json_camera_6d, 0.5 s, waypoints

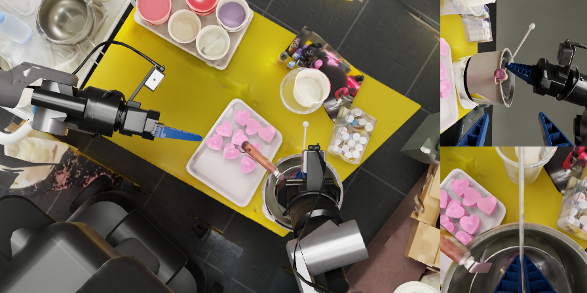R 172 60 1140, 0 -41 91, 100 -2 -1, 3. L -52 -18 1091, 96 22 15, 14 8 -99, 50. Camera 1287, 0 -4 -100
{"right": {"position": [0.172, 0.060, 1.140], "rotation": [-0.021, -0.912, -0.409, 1.000, -0.021, -0.005], "gripper": 0.003}, "left": {"position": [-0.052, -0.018, 1.091], "rotation": [0.232, -0.971, -0.050, 0.136, 0.083, -0.987], "gripper": 0.050}}

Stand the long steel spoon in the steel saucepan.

{"right": {"position": [0.169, 0.067, 1.167], "rotation": [-0.027, -0.915, -0.403, 1.000, -0.029, -0.001], "gripper": 0.022}, "left": {"position": [-0.052, -0.018, 1.091], "rotation": [0.231, -0.972, -0.051, 0.137, 0.085, -0.987], "gripper": 0.051}}
